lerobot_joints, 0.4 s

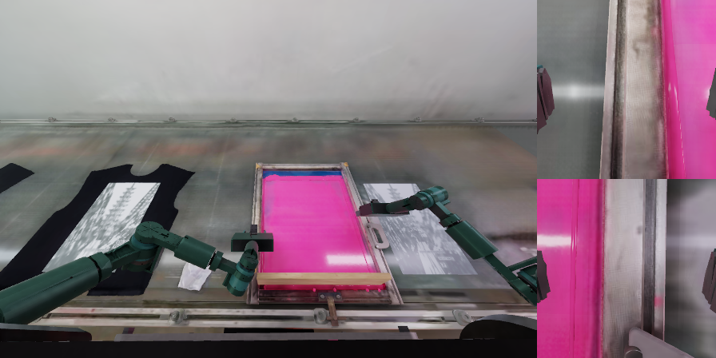R joints -94 48 91 -99 37 70 21, 508 -470 68, 40 5 -92, 0 -100 -5, 80. L joints 39 97 18 -71 -18 85 -116, 412 59 72, 63 2 -77, 0 -100 -2, 80. Torso joints 30. Base. Camera 60 -3 833, 66 0 -75, 0 -100 0
{"right_j1.pos": -93.6, "right_j2.pos": 48.3, "right_j3.pos": 91.3, "right_j4.pos": -98.6, "right_j5.pos": 37.1, "right_j6.pos": 70.5, "right_j7.pos": 21.3, "right_grip.pos": 100, "left_j1.pos": 38.7, "left_j2.pos": 97.3, "left_j3.pos": 17.9, "left_j4.pos": -71.4, "left_j5.pos": -17.8, "left_j6.pos": 84.6, "left_j7.pos": -115.7, "left_grip.pos": 100, "t1.pos": 30.0, "forward.pos": 0.0, "left.pos": 0.0, "turn_left.pos": 0.0}

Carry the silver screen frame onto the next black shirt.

{"right_j1.pos": -93.6, "right_j2.pos": 49.1, "right_j3.pos": 90.9, "right_j4.pos": -95.9, "right_j5.pos": 36.7, "right_j6.pos": 68.1, "right_j7.pos": 19.9, "right_grip.pos": 100, "left_j1.pos": 39.5, "left_j2.pos": 98.2, "left_j3.pos": 19.0, "left_j4.pos": -67.8, "left_j5.pos": -17.8, "left_j6.pos": 81.8, "left_j7.pos": -115.9, "left_grip.pos": 100, "t1.pos": 30.0, "forward.pos": -0.1, "left.pos": 0.1, "turn_left.pos": 0.0}
